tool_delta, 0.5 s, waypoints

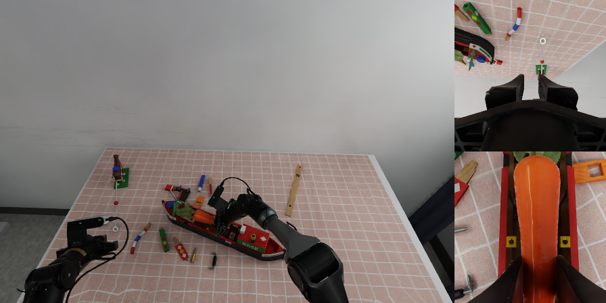R -42 809 439, -47 86 18, 38 1 92, 24. L -372 673 309, -10 72 68, -99 0 -15, 20. Camera 890, 0 71 70, 100 0 0

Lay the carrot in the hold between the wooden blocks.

R486500525500500500476 L500500500500500500501
